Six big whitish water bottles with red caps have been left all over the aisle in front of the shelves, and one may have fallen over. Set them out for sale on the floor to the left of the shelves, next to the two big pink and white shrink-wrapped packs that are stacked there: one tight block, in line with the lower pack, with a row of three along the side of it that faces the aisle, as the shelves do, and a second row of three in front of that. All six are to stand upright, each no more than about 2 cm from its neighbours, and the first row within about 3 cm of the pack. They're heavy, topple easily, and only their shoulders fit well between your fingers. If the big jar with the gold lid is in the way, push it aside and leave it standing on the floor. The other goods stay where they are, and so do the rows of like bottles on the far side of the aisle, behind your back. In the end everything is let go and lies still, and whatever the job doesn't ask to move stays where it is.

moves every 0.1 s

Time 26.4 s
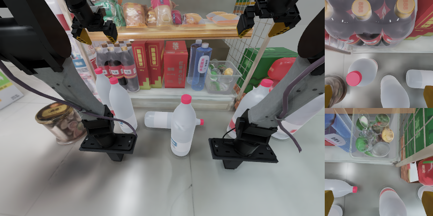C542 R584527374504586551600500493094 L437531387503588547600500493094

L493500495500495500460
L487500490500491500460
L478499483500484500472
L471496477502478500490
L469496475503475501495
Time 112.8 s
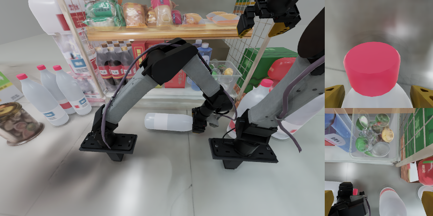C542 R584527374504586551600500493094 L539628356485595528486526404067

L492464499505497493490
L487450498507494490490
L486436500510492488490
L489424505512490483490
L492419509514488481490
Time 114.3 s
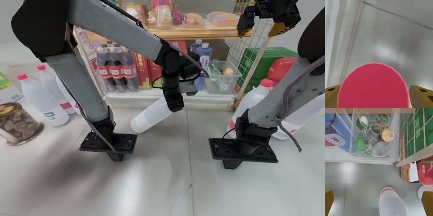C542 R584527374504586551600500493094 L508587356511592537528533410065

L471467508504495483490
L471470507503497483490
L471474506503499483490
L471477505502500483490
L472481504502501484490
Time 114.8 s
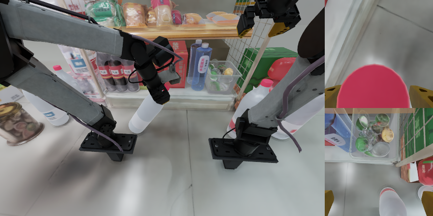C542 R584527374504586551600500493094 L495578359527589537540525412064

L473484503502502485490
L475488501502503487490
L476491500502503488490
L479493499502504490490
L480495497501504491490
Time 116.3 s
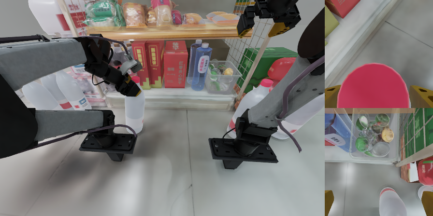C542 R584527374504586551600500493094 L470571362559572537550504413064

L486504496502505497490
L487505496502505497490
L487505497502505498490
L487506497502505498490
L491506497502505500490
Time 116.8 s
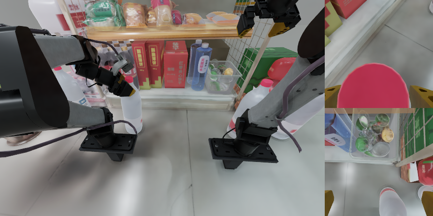C542 R584527374504586551600500493094 L464570362565567537549500413064

L492506498503504501490
L491507497502504502490
L492507497501503502490
L492507497501503502490
L492507497501503502490
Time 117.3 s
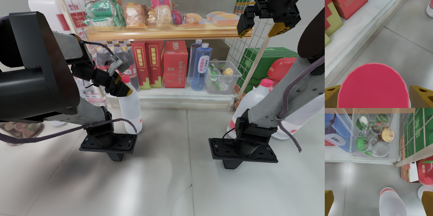C542 R584527374504586551600500493094 L462570362568564536548498412064

L491508497501503502490
L491508497501503502490
L493508497501503504490
L496508497501503504490
L497508497501503505490
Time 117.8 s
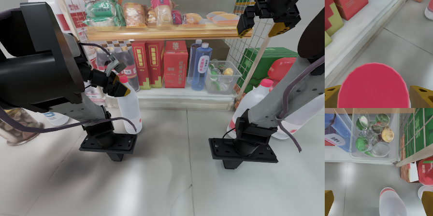C542 R584527374504586551600500493094 L460570362570562536548497412064

L497508497501502505490
L497508497501502505490
L497508497501502505490
L497508497501502505490
L497508497501502505490
L497508497501502505490
L497508497501502505490
L497507497501502505490
L497507497501502505490
L497507497501502505490
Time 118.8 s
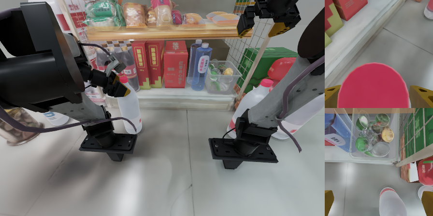C542 R584527374504586551600500493094 L460570362570562535547497412064

L497507498501501504526
L497507498501501504526
L497507498500501504521
L501502498
L503498500
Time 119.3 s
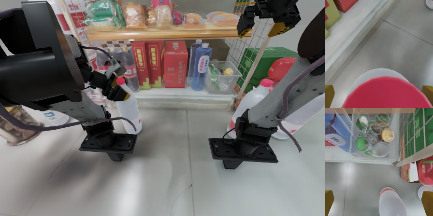C542 R584527374504586551600500493094 L458573361567567533545499411089

L503497500
L503496501
L503496501
L503497501
L502497500
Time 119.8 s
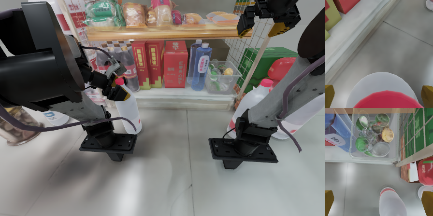C542 R584527374504586551600500493094 L459573361567566534546499411089

L502498500
hold
hold
hold
hold
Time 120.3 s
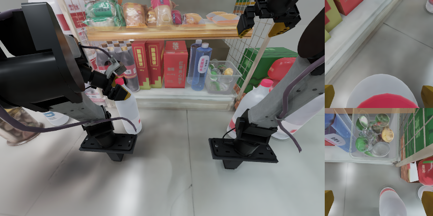C542 R584527374504586551600500493094 L459572361568565534546498411089

R501504495501501500495 L498500500500496501500
R502508490502503500495 L497500500500492501500
R502514482503505500500 L494499498499486502500
R504516477504507499500 L492498496497481502500
R505518474505509499500 L490498493496477502500
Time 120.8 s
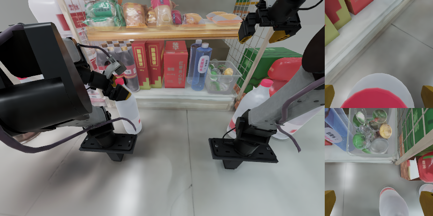C542 R584532369506584554599499489090 L458571360562565545558502418089

R506520474505510499500 L488499491494475501500
R507522472505511499500 L489501492493476501500
R508524471504512499500 L491502492493478500500
R508525470504513499500 L492504493493480500500
R508526469505514499500 L493504495493483500500
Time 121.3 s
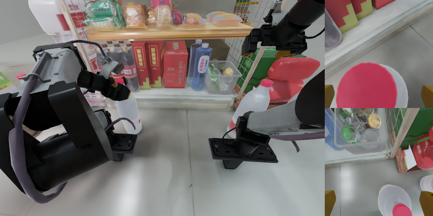C542 R586540357515579560597500475090 L456569358547566559577503437089

R509527469505515499500 L495505498493485500500
R509526470505515498500 L495505500495486501500
R507518480503512499500 L494505499495488501500
R506516483502511499500 L493505499495489501500
R507515485502511499500 L493504500496490502500
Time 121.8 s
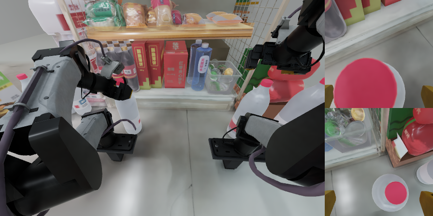C542 R587548346526574562592500461090 L456570357540568562584499446089

R507515483502511499500 L494503501498492503500
R507512486502510499500 L494503501498492503500
R506509490501507499500 L494503501498493502500
R505508492501506499500 L494502501498494502500
R504508493500506499500 L494502501498494503500
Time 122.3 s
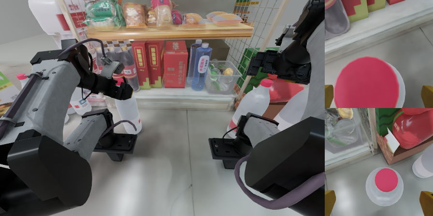C542 R588552342533572561588501452090 L456570357536569563587498451089

R504509492501506499500 L494501501499494503500
R505509492501506499500 L495501501499494503500
R504508492501506499500 L495501501500494502500
R503506495500504499500 L497501501499496501500
R503505497500503499500 L497501501499494501500
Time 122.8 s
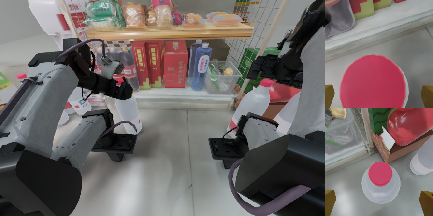C542 R589553339537570561585501448090 L455570357532570564590500456089

R503504498 L498500501499493501500
R502503498 L497501500499490501500
R502503498 L494501501499487501500
R502503498 L493502501498486501500
R502502499 L491501502498485502500
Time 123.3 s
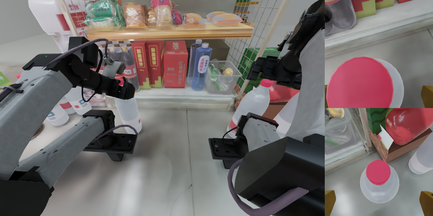C542 R589554339538570560585500447090 L456570357528571565592499462089

L491501503499486502500
L490499504500487502500
L490499504501489501500
L492499503501492501500
L494498502501495501500
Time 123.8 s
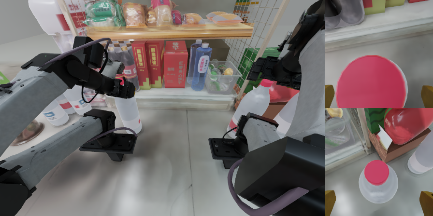C542 R590554339538570560584500446090 L455571357521571567596499472089

L496499501501497502500
L497499501
L498499501
L498499501
hold
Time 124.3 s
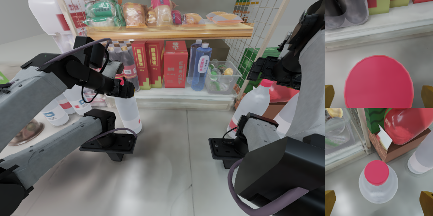C542 R590554339538570560584500446090 L454571357518571568597501474089

hold
hold
hold
R501508502 L501505500
R501514503 L501511500
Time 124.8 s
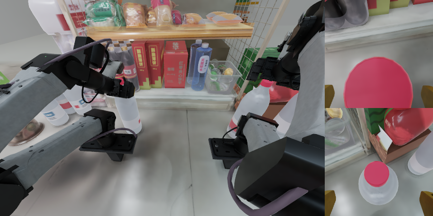C542 R590556339539570560584500446090 L454571357518571568596501474089

R502527505 L501517498499501500500
R503535507 L500518498
R504541510 L500512499
R505541511 L500506499
R503528507 L500503500
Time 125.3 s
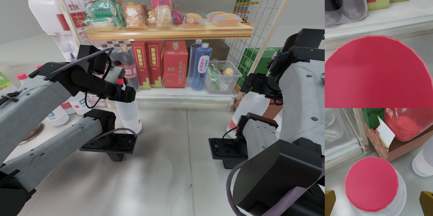C542 R593571343539570560584500445090 L454575357518571568596501473089

R501520504 L500502500
R502515506 L500503499
R501511504 L500503499
R499507501 L500502499
R498503501
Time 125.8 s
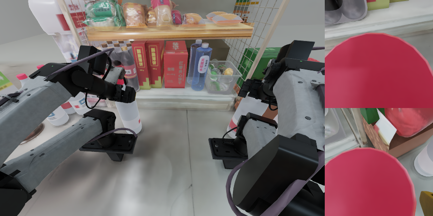C542 R594576345539570560584500445090 L454576357518571568596501473089

R499501501
hold
hold
hold
hold
R499501500499499500460 L500501500500501500460
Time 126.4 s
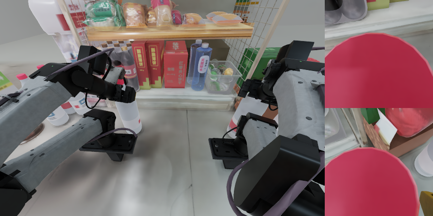C542 R594576345539570560584500445083 L454576357519571568596501473082

R499501500499499501460 L500501500500501500460
R499501500500499501460 L500500500500500500460
R499500500500499500460 L499500500500500500460
R500500500499499500460 L499500500500500500460
L499500500500500500460
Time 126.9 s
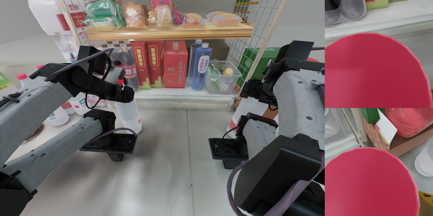C542 R594576345539570560584500445075 L454576357519571568596500473074

R504486507506499496490 L502486508507500499490
R508471514512499493490 L504471516514500497490
R507472514511499493490 L503472515513500497490
R507473512511499493490 L503473513512500497490
R506473510511500494490 L503474511511500497490
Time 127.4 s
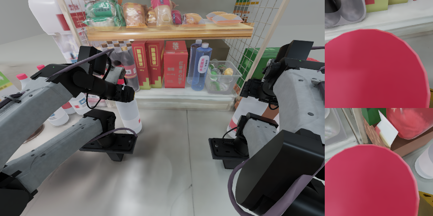C542 R594576346539570560584500446075 L455576358519570569596500473074

R505473510511500494490 L503473511511500497490
R505473509511500494490 L503474511511500497490
R506473509511500494490 L503474511511500497490
R503469505507500496490 L501469506507500498490
R500465500502500499490 L500464500503500499490
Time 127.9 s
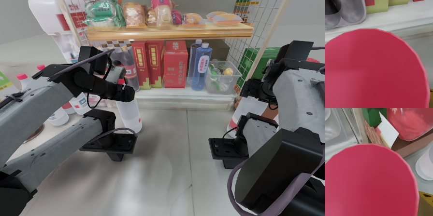C542 R594576346538570560585500447075 L455576358519571568596500473074

R498460497500500500490 L499458496500500500490
R497454496500500500490 L499454494499500500490
R501455501504500498490 L500456500505500499490
R504459505507501495490 L502459506509500497490
R505461508510500494490 L502465507510500497490
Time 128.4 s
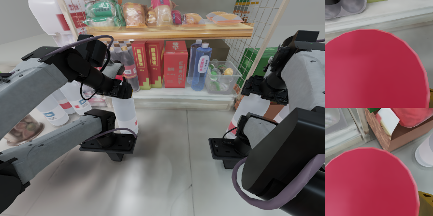C542 R592573343533578553585500447075 L454572355517578561596501473074

R506463507510501494490 L502468506510500497490
R505464507509501494490 L502470506509500497490
R505464507509500494490 L502470506509500497490
R505467506509501494490 L502472505509500497490
R504475504507501496490 L502479504507500498490
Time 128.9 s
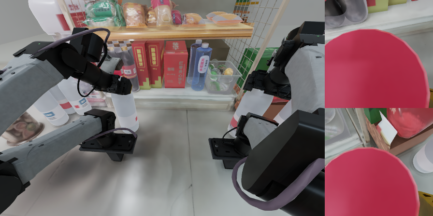C542 R593567344535574557585500447075 L454566356518574565596501473074

R502485502504501497490 L501489502504500499490
R501493501 L500496500
R501497500
R501498500
R500498500
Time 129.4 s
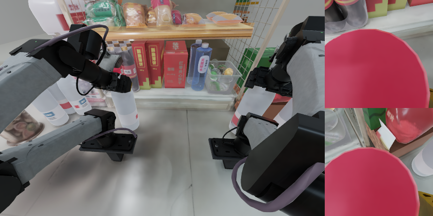C542 R593565345537572558584500446075 L454565357519573566596501472074

R500498500
hold
hold
hold
R500499505500498500490 L502500504
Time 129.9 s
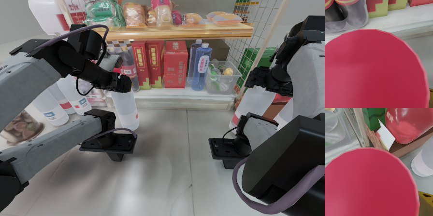C542 R593565345537572558584500446075 L454565357518573566596501473074

R500499509500497500490 L504500508500501500490
R499499520500493500490 L508498519
R497498529500490500490 L511498529500502499490
R489498536500486500490 L506499535500499500490
R481498537500483501490 L499500535500496500490
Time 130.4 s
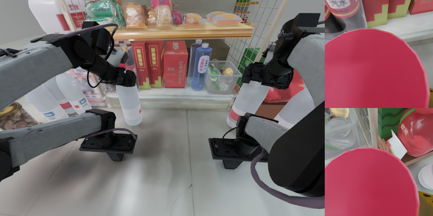C542 R592564355531571563590499457075 L457565367518573566596500473074

R482500529499486501490 L495500526500495500490
R476500523499485501490 L483497523500491500490
R469500520499483501490 L472494523501486500490
R473500516500486500490 L473494520502487501490
R471498513501485501490 L469493514503486501490
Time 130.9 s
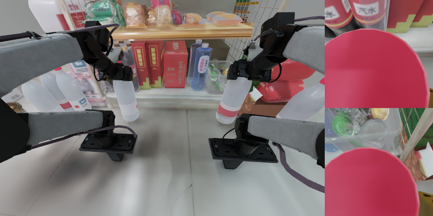C542 R581564364515572567598500478075 L449565376506574567600500490074

R467498511501484500490 L463493509502484501490
R471498508500486500490 L468495506502487500490
R468499505500484500490 L466496504502486500490
R465498503500483501490 L463495501502485501490
R470498502501485500490 L469495500502487500490
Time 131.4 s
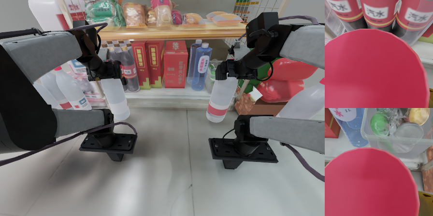C542 R567564367500572569600500500075 L435565378490574566599500514074

R468498500501484500490 L467495498502486501490
R464499498500483500490 L463494497502485501490
R469499498500485500490 L467494497503487501490
R467498498500484500490 L465493496503486501490
R465498497501484500490 L463493494502485501490
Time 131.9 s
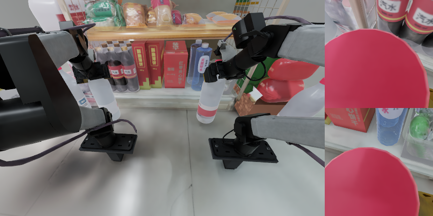C542 R553564366484573567598501522075 L420565376475574562593501536074

R468498498501485500490 L467494495502487501490
R466497498501485500490 L465494494502487501490
R464497498500484500490 L462493493502486501490
R466497499500485500490 L464493493502487501490
R463496501501486500490 L463492493502487502490
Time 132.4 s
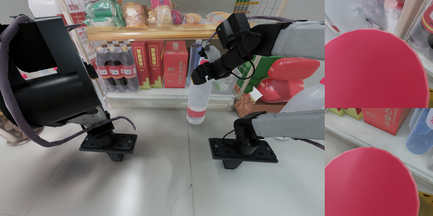C542 R538564365470573562590500543075 L405565372463575555583500556074

R460495502501485500490 L461491492502487502490
R457495502501485501490 L458491491502486502490
R458495502501486501490 L457490491502487502490
R458495502501487501490 L457490492502488502490
R458495502500488500490 L456490492502488502490
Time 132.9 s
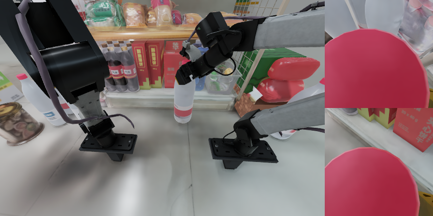C542 R520563366459573555580500560075 L388564369452575545568500573074

R470495502500491500490 L469491494502492502490
R470494503501492501490 L470490498502494503490
R467493504501492501490 L467489501502495502490
R461493504501491501490 L462489503502494502490
R459492504501491501490 L459486507502495503490
